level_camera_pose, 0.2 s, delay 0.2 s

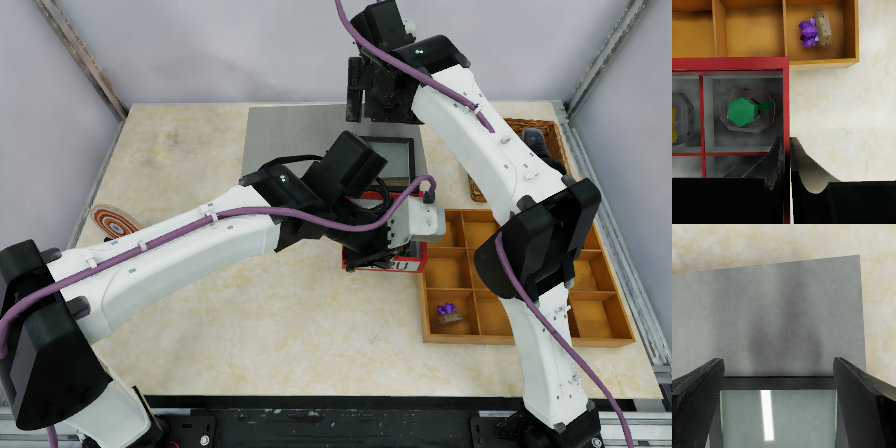R 78 511 528, 5 72 70, 100 0 -7, 79. L 72 551 250, 72 70 -4, -6 1 -100, 4. Camera 709, -2 87 50, 100 2 0
R519628382505572570600500493079 L518638312572570496494501400004

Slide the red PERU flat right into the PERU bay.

R519635381505576565600500493080 L516639312572569496494500400000
